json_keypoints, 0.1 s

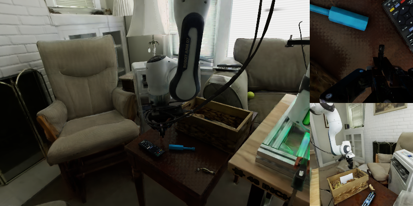R 458 233 55, 7 -7 -100, 61 79 -2, 8. Camera -13 666 512, 68 -59 -43, -68 -73 -7
{"arm": {"points": [449.8, 242.1, 174.5, 449.3, 222.2, 55.3, 466.3, 244.5, 54.8]}}

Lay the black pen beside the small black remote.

{"arm": {"points": [450.3, 241.7, 147.3, 455.6, 224.4, 28.2, 467.7, 240.3, 28.1]}}
